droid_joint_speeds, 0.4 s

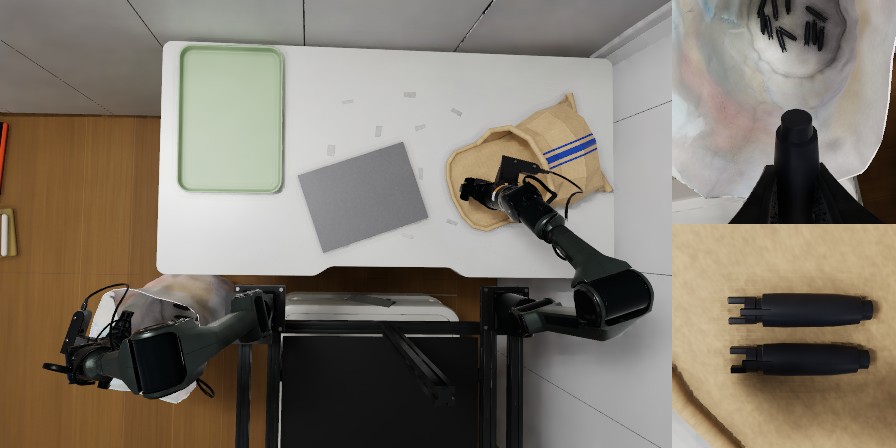R joints 17 100 -43 -14 31 42, 286 -245 57, 19 -4 -98, -21 -98 0, 99. L joints 105 103 -53 5 40 24, -89 609 80, -10 8 -99, 96 -24 -11, 13. Camera 160 190 1116, 4 -6 -100, 2 -100 6

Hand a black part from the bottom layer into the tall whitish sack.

[0.00, 0.00, 0.00, 0.00, -0.01, 0.00, 0.00, 0.02, 0.01, -0.01, 0.00, 0.00, 0.03, 1.00]
